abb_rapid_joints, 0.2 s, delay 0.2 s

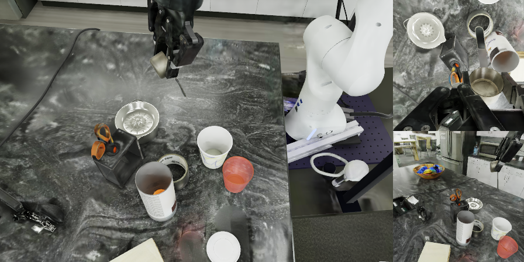R joints 15 -22 6 -110 3 102 -5, 452 191 363, 22 9 -97, -42 91 -1, 43. Camera 426 573 722, -4 -55 -83, -100 7 0
MoveAbsJ [14.7,-22.3,6.4,-109.8,3.1,102.0,-5.3], vmax, fine, tool0;
g_MoveTo 42.7;

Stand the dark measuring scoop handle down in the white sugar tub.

MoveAbsJ [16.6,-23.1,9.8,-113.7,4.3,116.8,-2.7], vmax, fine, tool0;
g_MoveTo 2.4;
